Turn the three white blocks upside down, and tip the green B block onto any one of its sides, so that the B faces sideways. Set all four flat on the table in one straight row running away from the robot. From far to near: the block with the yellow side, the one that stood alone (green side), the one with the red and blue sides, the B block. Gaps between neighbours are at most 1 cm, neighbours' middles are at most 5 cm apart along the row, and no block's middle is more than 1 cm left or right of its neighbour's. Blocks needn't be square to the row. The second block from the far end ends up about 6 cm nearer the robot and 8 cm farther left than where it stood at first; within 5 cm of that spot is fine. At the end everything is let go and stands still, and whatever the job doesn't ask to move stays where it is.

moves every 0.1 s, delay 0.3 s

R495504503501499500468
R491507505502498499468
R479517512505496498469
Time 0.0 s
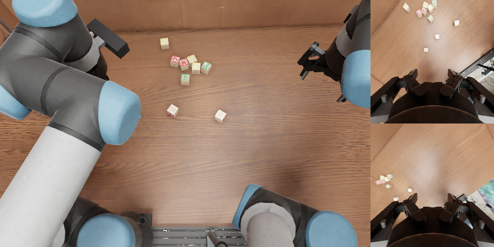C569 R571649323502600500576499435085 L446651322501600501574500433085

R470524516507494497484
R458534523510491496500
R454538525511490495500
R449543528512489495500
R447544528512489495500
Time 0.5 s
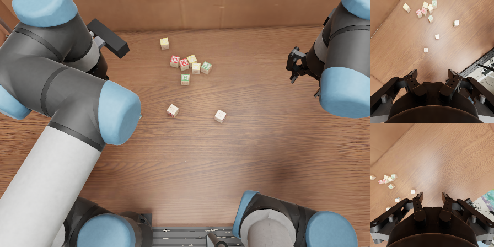C569 R561656329505599510581502441053 L446651322501600501574500433085

R445546529513489495500
R446546529513489495500
R446546529513489494500
R447546528512489494500
R446546528512489494500
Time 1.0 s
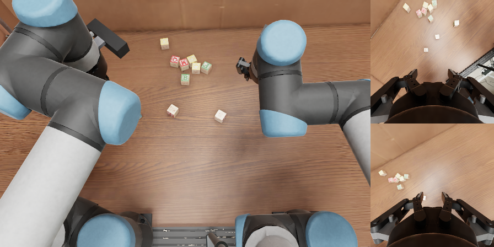C569 R536675343509594533590506457053 L446651322501600501574500433085

R447547528512489495500
R447547528512489495500
R449546528513489494500
R452544527512490494500
R455542525512490495500
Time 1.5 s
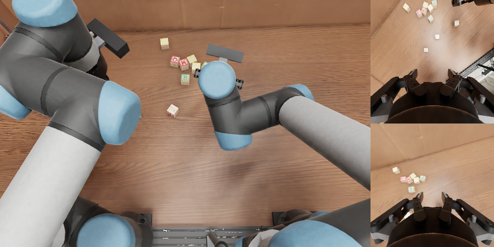C569 R512695358509584553597505475053 L446651322501600501574500433085

R462537521509492496500
R469533518508493496500
R480524512504496497500
R488518507502497498500
R496509502
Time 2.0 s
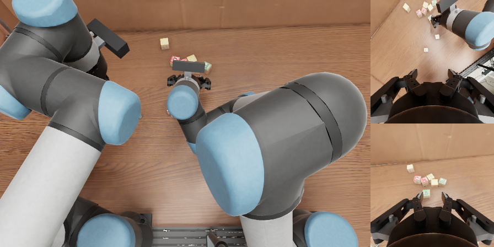C569 R492712369506572569599501490053 L446651322501600501574500433085

R499505500
R500502499
R500502498
R500502498
hold
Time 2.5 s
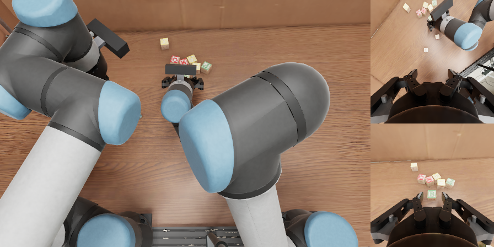C569 R489717371506571570600500492053 L446651322501600501574500433085

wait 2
R500508503
R499516507
R499520509
R499518509500499500500
R500512506500499501493
R500508505500499501493
R501503503501500500460
R501501502501500500460
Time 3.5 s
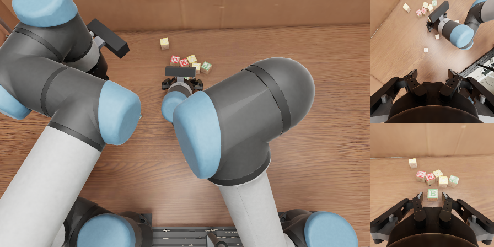C569 R488724374505571570600499493053 L446651322501600501574500433085

R501498501500501500460
R500497501500500500471
R501491499498500500472
R501484497497500500472
R504479481486500501472
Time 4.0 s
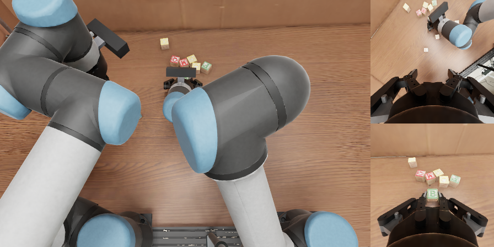C569 R489725375505571570600499493028 L446651322501600501574500433085

R507478467477499501490
R510483452467498502490
R511489447463498502490
R512495442459499502490
R511496442459499501490
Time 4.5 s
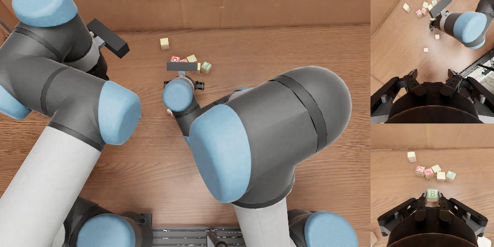C569 R491718364504587549600498495028 L446651322501600501574500433085

R511499443459499501490
R511500444459498501490
R511503445459498502490
R510504445459498502490
R509507450462499501490
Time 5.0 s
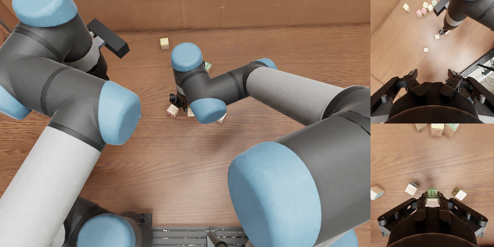C569 R496718336502599484600497499028 L446651322501600501574500433085

R508508455466499501490
R506509470477500501490
R504508480486500501490
R501504493495500500490
R500501498
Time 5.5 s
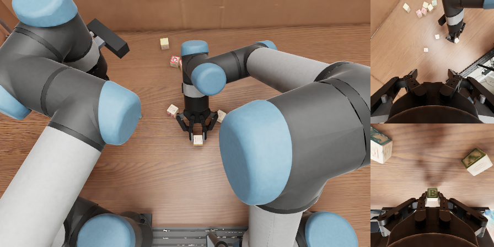C569 R500722313502574432600500502028 L446651322501600501574500433085

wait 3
R500502496
R499504491
R499506490
R499505492
R499503496
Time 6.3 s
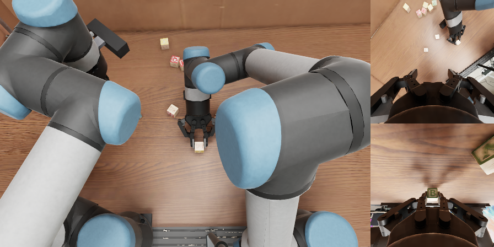C569 R500724310502570429600500502028 L446651322501600501574500433085

R499502497
R499500499500500500525
R500500499500500500525
R500496500500500500525
R500493501501500501518
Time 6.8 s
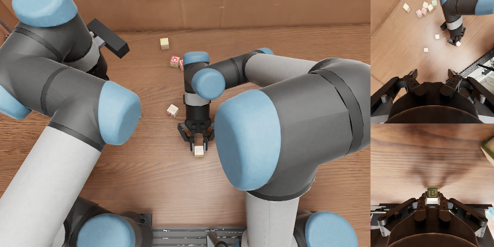C569 R500725308502571429600500502028 L446651322501600501574500433085

R499485505507497504506
R498480508513494507500
R495477515523488512500
R492479520528485515500
R488484527534483518500
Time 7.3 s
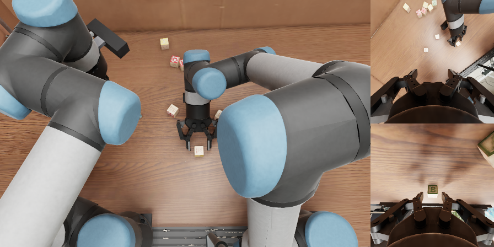C569 R500721309501576434600504506053 L446651322501600501574500433085

R485489530535483518500
R483494531536482519500
R483495531535481518500
R483498531535481519500
R483498531535482519500
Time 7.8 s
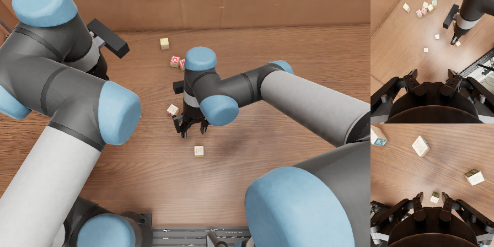C569 R494714322488597479591519537053 L446651322501600501574500433085

R483500530535483519500
R483501529534483518500
R485504525531484516500
R487506521527486514500
R492507513518491509500
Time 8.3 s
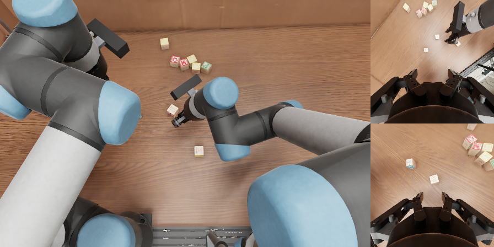C569 R485714336458587526569512571053 L446651322501600501574500433085

R496507508510495505500
R499504503503498502500
R500502501
hold
hold
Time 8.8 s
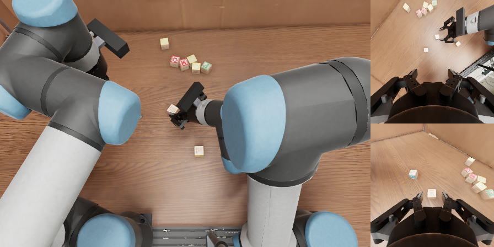C569 R482716342442571541557500582053 L446651322501600501574500433085

hold
R497508502
R493515503500499500500
R491520503
R492519503
R494514502501499500493
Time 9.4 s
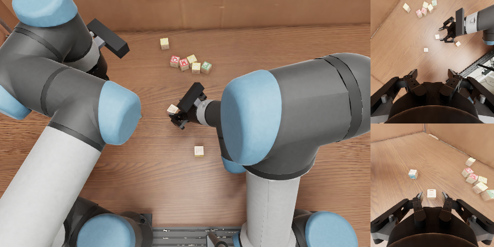C569 R481719343442571540557500582053 L446651322501600501574500433085

R496509502501499500493
R498503501500499500460
R498500500500500500460
R498498500500500500460
R499497500500500500471
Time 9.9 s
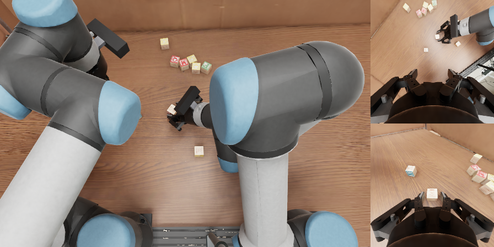C569 R479725344442571540556500583045 L446651322501600501574500433085

R500495500499500499472
R500492500498501499472
R502489502492505495472
R504488503485508492490
R508487505477512487490
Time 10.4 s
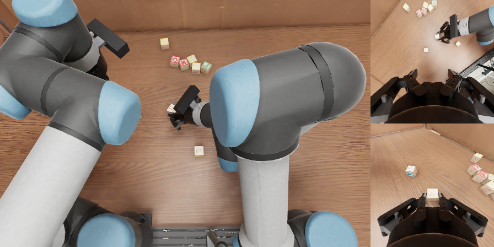C569 R479723343443572539557501582028 L446651322501600501574500433085

R510489505473514485490
R512490506470516483490
R513493506469517483490
R514495507468518483490
R515497507468517482490
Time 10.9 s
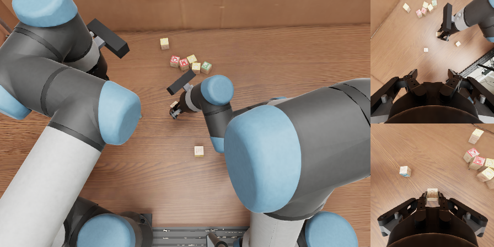C569 R483720345465592517573515567028 L446651322501600501574500433085

R515500507468517482490
R515502507468517482490
R514505507468517482490
R513506506468517482490
R510508505470516484490
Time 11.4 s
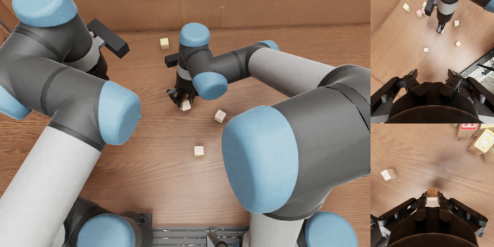C569 R490719348491596472592518534028 L446651322501600501574500433085

R508508504473515485490
R504507503480510489490
R502505502487507492490
R501503501494503497490
R501501501498502499490
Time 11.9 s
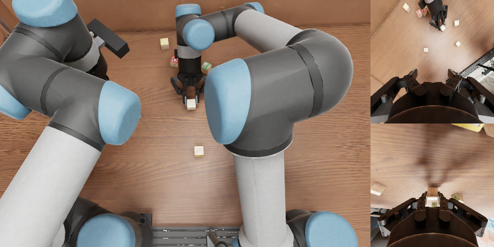C569 R494722350502574433600503505028 L446651322501600501574500433085

hold
hold
hold
hold
R499501500
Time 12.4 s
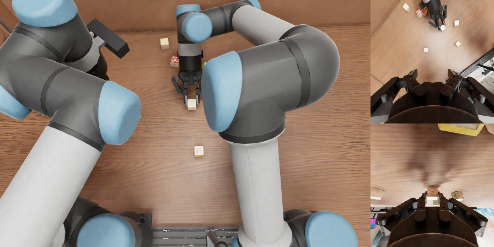C569 R495723350501571429600500502028 L446651322501600501574500433085

R499502499
R499503499
R500503499
R500503499
R499502499
R499502499499500500525
R500501499499500500525
R500499499504500500525
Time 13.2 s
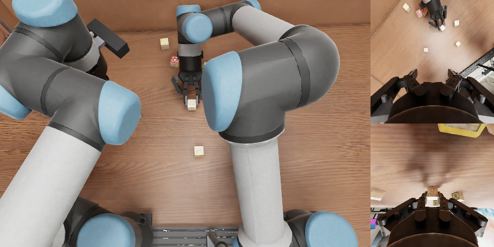C569 R494724350501571430600500502028 L446651322501600501574500433085

R500496499509500500518
R500493499520500500506
R500491499527500500500
R499491498535500501500
R499492498537499501500
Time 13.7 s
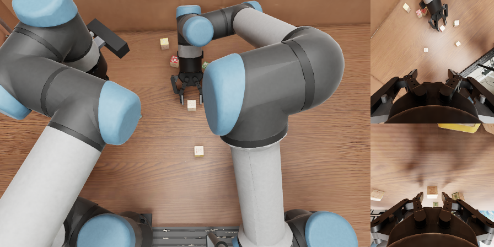C569 R495723350501578437600500502053 L446651322501600501574500433085

R499494497539499501500
R499495497539500500500
R499497497539500501500
R499498497539500501500
R500499497538500501500
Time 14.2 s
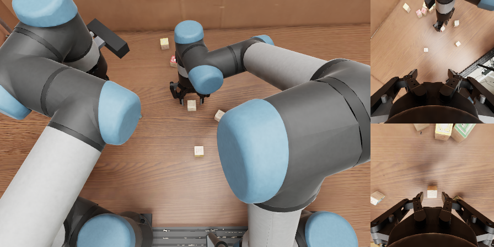C569 R495721349500600491600500502053 L446651322501600501574500433085

R500500496538500501500
R500503496536500500500
R499505496533500500500
R499504497524500500500
R500503498516500500500
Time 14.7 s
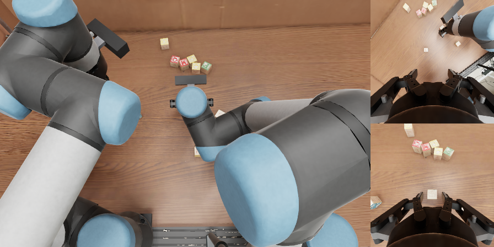C569 R495721348499586551600500502053 L446651322501600501574500433085

R500502499507500500500
R500502499
hold
hold
R499504501
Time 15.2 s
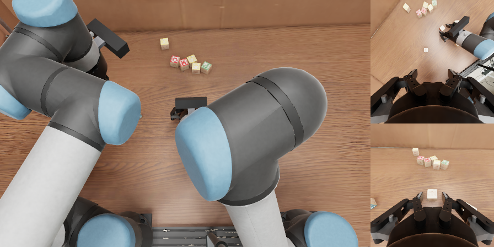C569 R495722347499571570600500502053 L446651322501600501574500433085

R499508504
R499508504500500500493
R500506503501500500493
R500502502501500500460
R500500501500500500460
R499498501500500500460
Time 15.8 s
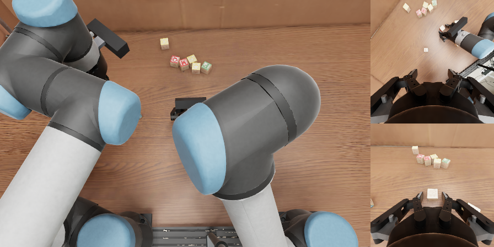C569 R494724348499571570600500502046 L446651322501600501574500433085

R499497501500500500471
R500495501499500500472
R500492501498500500472
R500485499490500500472
R501481496482500500490
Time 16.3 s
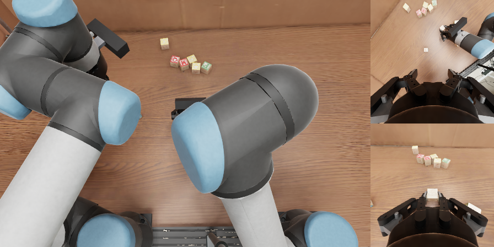C569 R494724348499571570600499502028 L446651322501600501574500433085

R503480489473500500490
R504483483469500500490
R505488478465501500490
R505492477464501500490
R505497476463500500490
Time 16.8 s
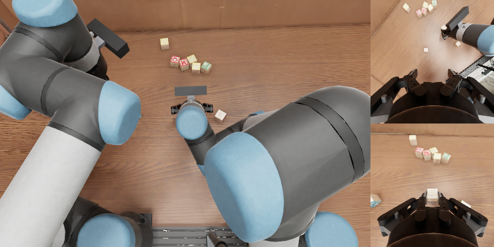C569 R495719344500590544600499502028 L446651322501600501574500433085

R505499476464500500490
R505501477464500500490
R505503477464500499490
R505505477463500500490
R505507477464500499490
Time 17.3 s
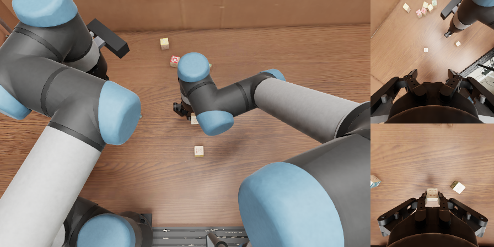C569 R498718332501599486600500502028 L446651322501600501574500433085

R504509480468501500490
R503509483472500499490
R502508489481500500490
R501506494489500500490
R500503498497501500490
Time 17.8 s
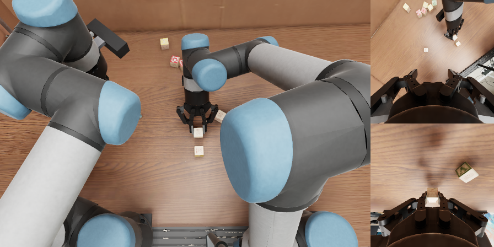C569 R500721321501577436600500502028 L446651322501600501574500433085

hold
hold
hold
hold
R500502497
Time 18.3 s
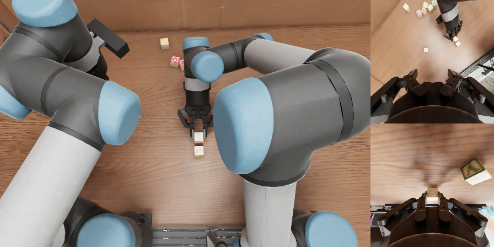C569 R500723319502571429600500502028 L446651322501600501574500433085

R500503493
R500505491
R499504493
R499503496
R499501498
R500501499500499500525
R500500499499499500525
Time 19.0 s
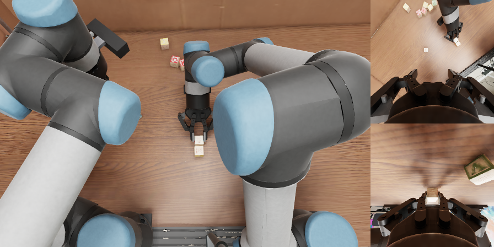C569 R500724317501571429600500502028 L446651322501600501574500433085

R500499499499500500525
R499497500500500500518
R500494502501498502506
R500490503501496504500
R501486504503491509500
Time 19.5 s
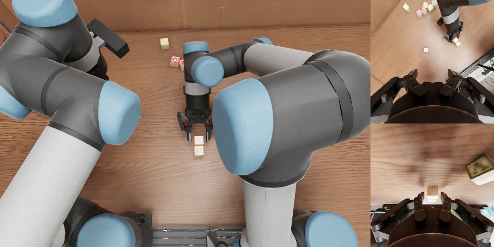C569 R500724316501570429600500502053 L446651322501600501574500433085

R501484506504487514500
R504483509506480520500
R506484511506477523500
R509486513508473527500
R511489515508472528500
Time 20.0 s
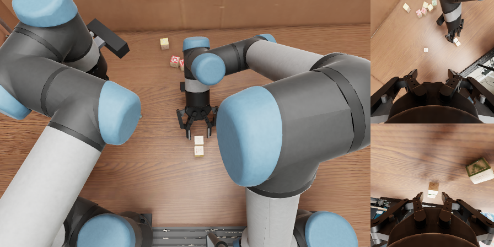C569 R500719318501574432597516518053 L446651322501600501574500433085

R513492516509471530500
R514494516509471530500
R515496516509470530500
R515497517509470530500
R514498517509470530500
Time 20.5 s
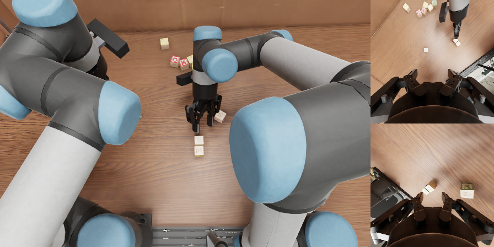C569 R505714325493581441563549560053 L446651322501600501574500433085

R514499516509470530500
R514499516509470530500
R515500516508470530500
R515500516508470530500
R515501515508470530500
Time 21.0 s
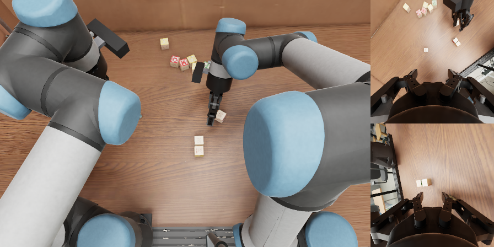C569 R511713332481583447501554584053 L446651322501600501574500433085

R514502515508471530500
R513503514508472529500
R512503513508474527500
R512504511507476524500
R509505509505481519500
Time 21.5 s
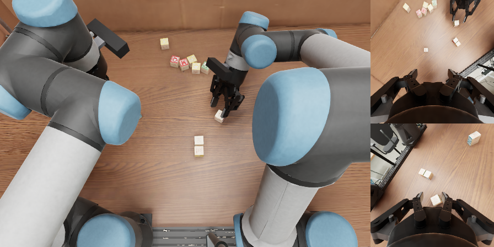C569 R517714338467577445440528575053 L446651322501600501574500433085

R507506507504485516500
R504505504502491509500
R503504502501495505500
R501502501
hold
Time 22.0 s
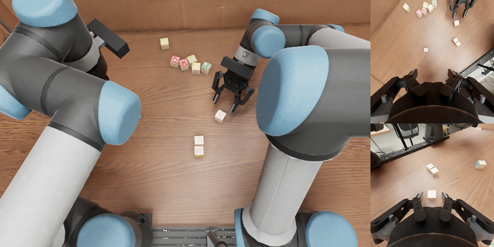C569 R521715342462571441416501555053 L446651322501600501574500433085

hold
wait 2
R499509496
R497517492
R496521490
R495519491500499500500
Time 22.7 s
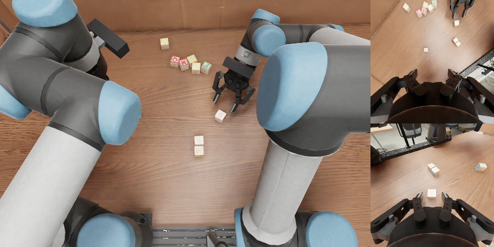C569 R521716342462571440416500554053 L446651322501600501574500433085

R496514494500499500493
R497510495500499500493
R499504497500500500460
R499502498500500500460
R499499499500500500460
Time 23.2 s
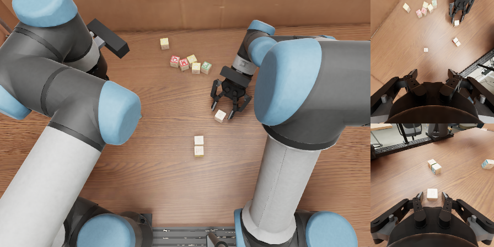C569 R520724339462571440415500553046 L446651322501600501574500433085

R500498499500500500471
R500496499501500499472
R499493500501501498472
R499490500505506490472
R499488499507510484490
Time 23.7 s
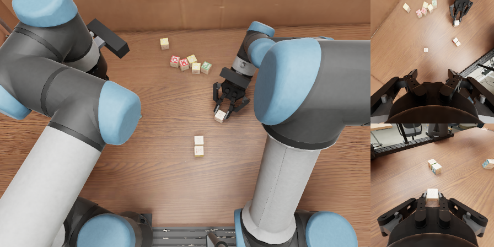C569 R519724338462571440415500553028 L446651322501600501574500433085

R498489499512515475490
R498490499514517471490
R497493499516520466490
R498494499516520466490
R497497499516521465490
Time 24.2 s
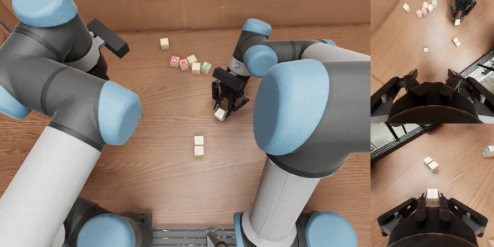C569 R519720338476586456428515568028 L446651322501600501574500433085

R498499499516521466490
R497501499516521466490
R498502500516521466490
R497504500516520465490
R498506500516520465490
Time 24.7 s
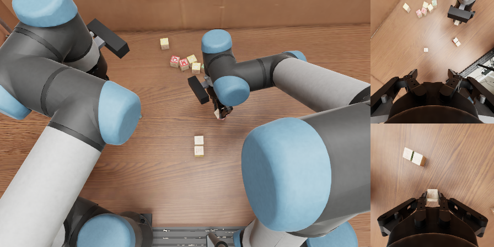C569 R518719338518596481467524591028 L446651322501600501574500433085

R498507500515519468490
R498507501514517471490
R498506501510512480490
R498504500507508486490
R500502500503504494490
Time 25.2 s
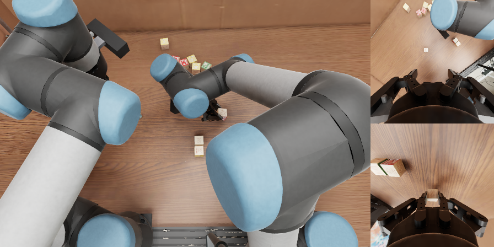C569 R517722338561578490508507599028 L446651322501600501574500433085

R499501500501502497490
hold
hold
hold
hold
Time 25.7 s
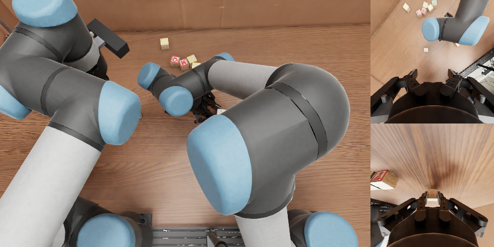C569 R517723339570571489516500599028 L446651322501600501574500433085

R499502500
R499505500
R499506500
R499505500
R500503500
hold
R500500500500500500525
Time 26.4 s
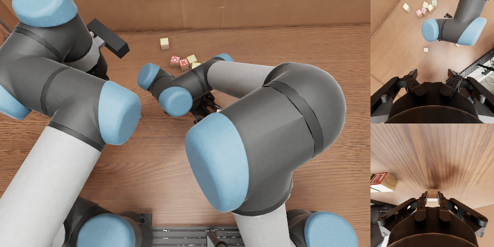C569 R517725339570571489515500599028 L446651322501600501574500433085

R500500499500500500525
R500497499501500506525
R501494500502500512518
R502491500504500524505
R502490500505500533500
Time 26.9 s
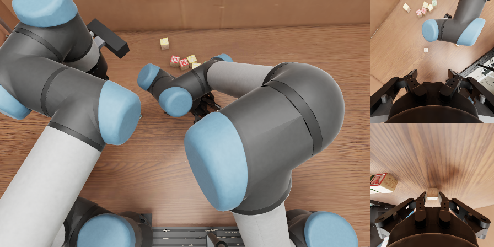C569 R517725338569572489515500599048 L446651322501600501574500433085

R503491500507500541500
R503492501507500543500
R505494500507500543500
R505495500507500543500
R505498500507500544500
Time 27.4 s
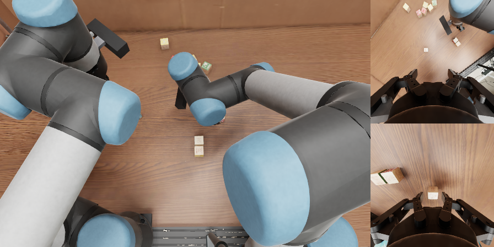C569 R517722338523597496515500599053 L446651322501600501574500433085

R504499501508500544500
R504501501507500542500
R504502501507501539500
R503503500505500530500
R503502500504500521500
